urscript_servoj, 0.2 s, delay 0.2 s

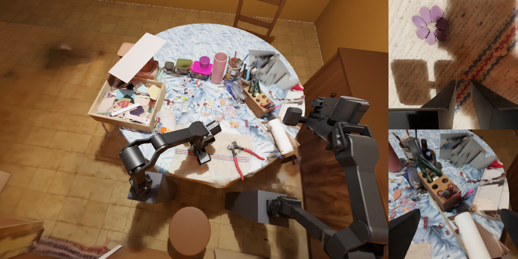R joints 2 70 74 -43 -1 1, 354 -296 290, 77 5 -64, 4 -100 -3, 86. L joints -47 104 66 -53 -1 9, 213 90 32, -1 2 -100, -83 -56 -1, 15. Camera -7 71 815, 39 6 -92, 16 -99 1
servoj([0.0283, 1.2215, 1.2891, -0.7581, -0.0196, 0.0148]) # right
rq_move(0) # right
servoj([-0.8132, 1.8108, 1.1501, -0.9307, -0.0090, 0.1638]) # left
rq_move(210) # left

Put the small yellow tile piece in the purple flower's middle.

servoj([-0.8164, 1.8270, 1.1341, -0.9007, -0.0088, 0.1591]) # left
